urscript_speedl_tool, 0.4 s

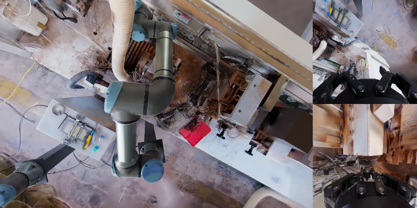R 142 946 313, 62 71 -34, -62 71 35, 29. L -835 495 -141, -9 89 46, -99 -3 -14, 87. Camera 1280, 7 99 -8, 100 -7 0

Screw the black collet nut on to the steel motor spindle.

speedl(in_tool([0.007, -0.001, 0.001, -0.02, 0.00, 0.00]), a=5) # right
rq_move(255) # right
speedl(in_tool([0.000, 0.000, 0.000, 0.00, 0.00, 0.00]), a=5) # left
rq_move(0) # left
